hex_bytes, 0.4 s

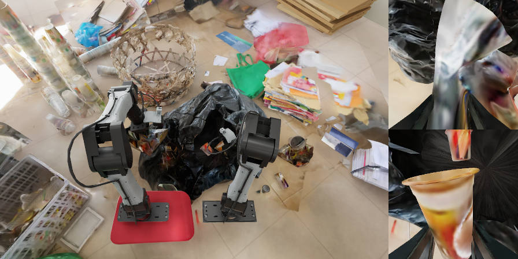R 160 897 392, -32 94 6, 79 23 57, 40. L -215 749 438, 17 99 1, 10 -1 -100, 36. Camera 1089, 0 86 51, 100 0 0

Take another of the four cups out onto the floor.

6338D86C57897E78A0A1F800800800800800800B4E
